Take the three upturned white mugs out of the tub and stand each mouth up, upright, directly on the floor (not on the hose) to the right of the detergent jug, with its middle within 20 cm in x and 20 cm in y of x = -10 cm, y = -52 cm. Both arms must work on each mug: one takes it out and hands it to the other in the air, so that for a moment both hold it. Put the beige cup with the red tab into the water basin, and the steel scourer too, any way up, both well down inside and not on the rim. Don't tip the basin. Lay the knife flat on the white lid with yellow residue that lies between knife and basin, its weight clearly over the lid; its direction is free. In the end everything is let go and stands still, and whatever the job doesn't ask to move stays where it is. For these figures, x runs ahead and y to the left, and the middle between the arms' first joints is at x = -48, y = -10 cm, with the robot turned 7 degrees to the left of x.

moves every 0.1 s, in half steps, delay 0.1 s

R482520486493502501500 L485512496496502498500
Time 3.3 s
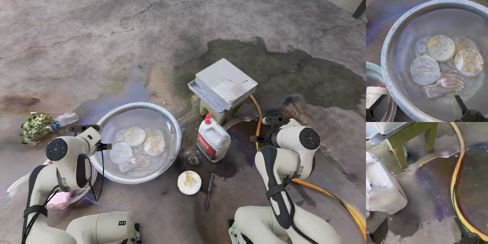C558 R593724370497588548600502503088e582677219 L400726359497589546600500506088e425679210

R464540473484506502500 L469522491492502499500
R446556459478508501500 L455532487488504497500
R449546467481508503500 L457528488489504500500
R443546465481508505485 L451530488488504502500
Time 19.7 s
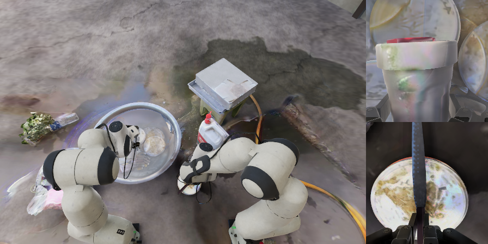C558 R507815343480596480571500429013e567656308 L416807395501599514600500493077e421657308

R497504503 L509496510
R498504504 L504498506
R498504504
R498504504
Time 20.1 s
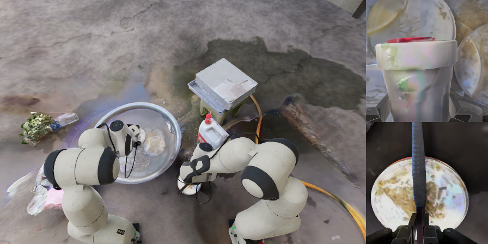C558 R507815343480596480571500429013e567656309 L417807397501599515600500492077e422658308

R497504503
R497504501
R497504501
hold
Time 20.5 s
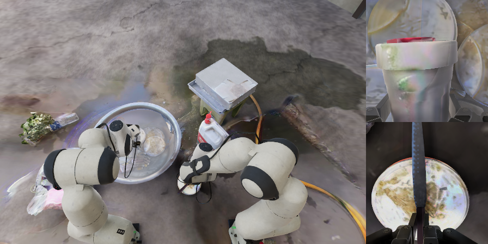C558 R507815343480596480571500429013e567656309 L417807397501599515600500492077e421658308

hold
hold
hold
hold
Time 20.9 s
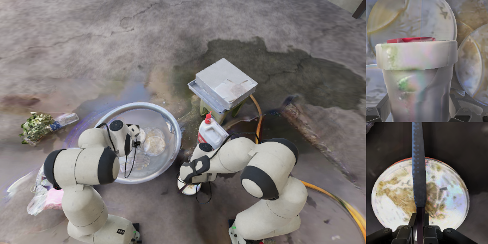C558 R507815344480596480570500429013e566657309 L417807397501599514600500492077e421658308

hold
hold
hold
hold
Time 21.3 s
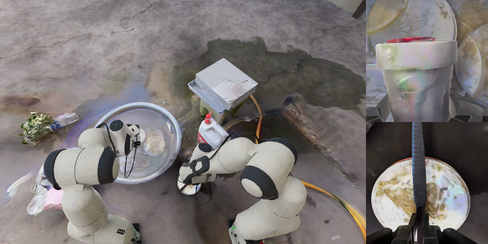C558 R507815344480596481570500429013e566657309 L417807397501599514600500492077e421658308

hold
R500500500500502500519 L500498500500500500514
R500500500500502500519 L500498500500500500511
R500500500500502500519 L500498500500500500511
R501500498500500500511 L500498500500500500508
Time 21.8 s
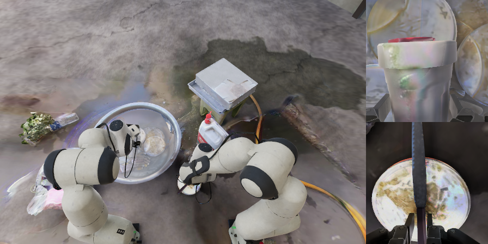C558 R507815344480596481570500428031e566657309 L417807397501599514600500492088e421658308

hold
hold
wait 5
R500476500 L499454497
R502454501503498499500 L499408497
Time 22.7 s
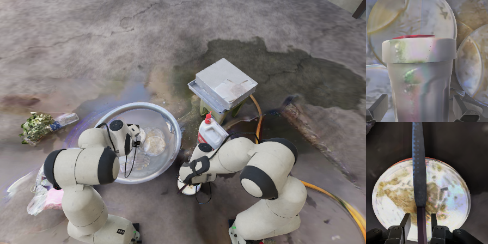C558 R507815344480596481570500428032e566657309 L417807397501599514600500492088e421657307

R503442503503496499500 L496380498
R507432505505494498500 L491364496501498503500
R508432506506494496500 L490374489501494503500
R512440507511490496505 L474392480501488503500
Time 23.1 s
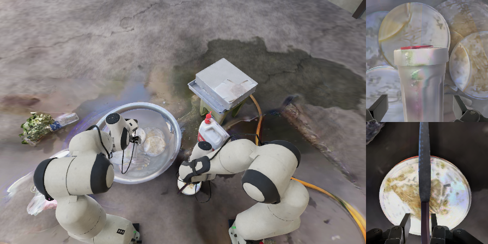C558 R506811345480596481571501429032e567655305 L417793398503599513600498492088e419654298

R516450509512488492505 L457408477499482502500
R517464505509490493505 L457438479498484504500
R520472504512488492505 L437454475496478505500
R522478505512486492500 L422466473494472504500
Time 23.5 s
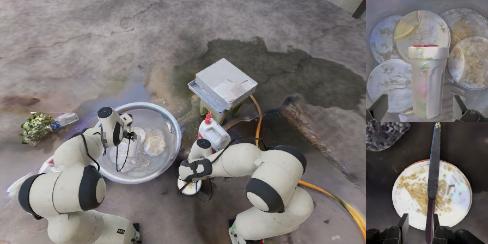C558 R505806348482597485575504433037e568653299 L413780395504599512600496498088e416651287

R522480505512488492500 L423474476494472504500
R522480509515488491500 L413478474495470502500
R523482512517488492500 L408482471495466502500
R524482515517488492500 L406484471493466501500
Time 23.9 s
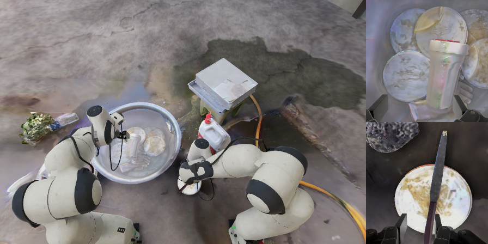C558 R506805350486598489580505440041e568653298 L401777391505599509599494513088e414650283

R524484515518488493508 L402484469493464501500
R525484517519488491508 L402484469493462501500
R525484517519488491507 L406484471493462501500
R526484520519488491500 L405484468491462501500
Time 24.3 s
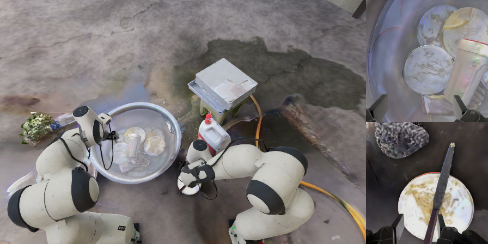C558 R507805352489599494584506446049e568653298 L389776387506600506596493528088e413650282

R528484521519486491500 L404484470491462501500
R530486522518488493500 L406486471491462501500
R531486524518488493508 L405488472491462501500
R532486527518488493508 L403490473491460501500
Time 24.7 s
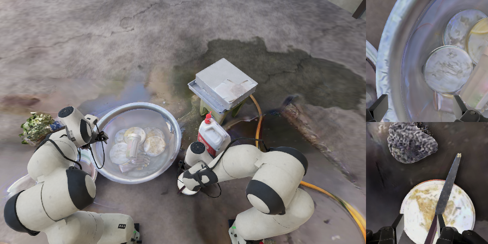C558 R507805355492600502588508454049e568653298 L374773381507600503589492546088e411650281

R532486527519488491508 L405494477491462501500
R532486527519488491500 L403496478489460500500
R532488527518488493500 L400500479487460499500
R530488526518488493500 L401504482487460499500
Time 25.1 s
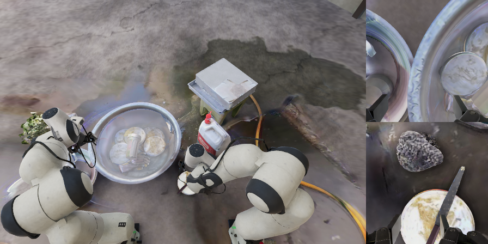C558 R508804357495600508592508461057e569653299 L363771377509600502581492559088e409650281

R532490527517488492508 L398506484487460499500
R529490528517488492508 L398506484487458499500
R528490527516488494507 L400506485487460499500
R525492528518488495505 L399506483487460499500
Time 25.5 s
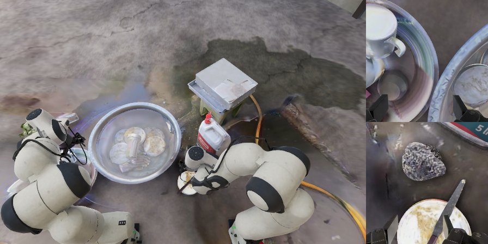C558 R510804360497599516595508469065e569653299 L350770372511599499569493572088e407651285

R525492528518488495500 L397504482487458499500
R523494527515490496500 L399504483487460499500
R521494527513490495500 L395504481486458498500
R518496529513488495500 L393504480486458498500
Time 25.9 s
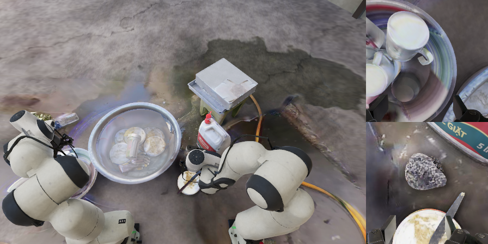C558 R511804363499597523597507477070e570653300 L337769368514599498555494583088e404653290

R515496530515488496500 L395506481486460498500
R512496533515488496508 L393506480486460498500
R512498533515488496508 L391508479486458498500
R508500532513488495507 L393506480485460500500
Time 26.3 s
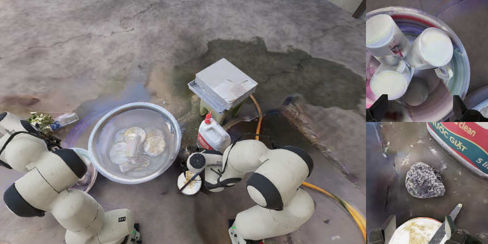C558 R513803366499595532599506486078e571653301 L323768363519598497537495593088e399656298

R507500534513488495510 L389506479485460500500
R507500534513488495510 L389506479483460499500
R507500534513490495510 L392508478483460499500
R508504536514490493500 L393516476483460499500
